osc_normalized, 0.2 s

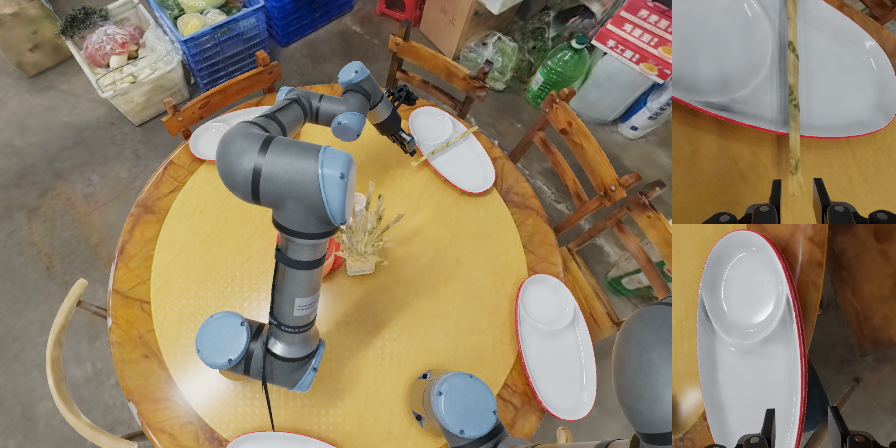R 235 -642 138, -10 48 -87, 20 -85 -49, 40. L 654 -54 80, -4 -61 -79, -59 -63 51, 25. Camera -51 -5 1074, 39 10 -92, 24 -97 0

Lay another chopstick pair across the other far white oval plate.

[0.000, 0.000, 0.000, 0.000, 0.000, 0.000, 0.10, -0.159, 0.197, 0.010, 0.034, 0.218, 0.117, 0.44]
